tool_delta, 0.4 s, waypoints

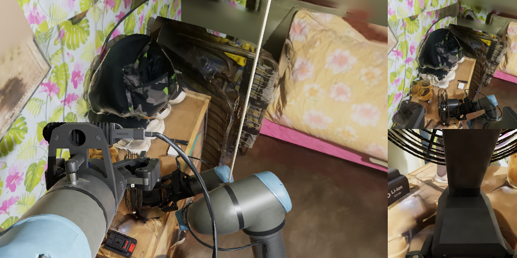R -161 1286 474, -91 40 -12, -13 0 99, 70. L -126 498 253, 0 70 71, 100 0 0, 87. Camera 1313, 0 85 52, 100 0 0

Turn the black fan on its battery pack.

R497507494507499497489 L500500500500500500501
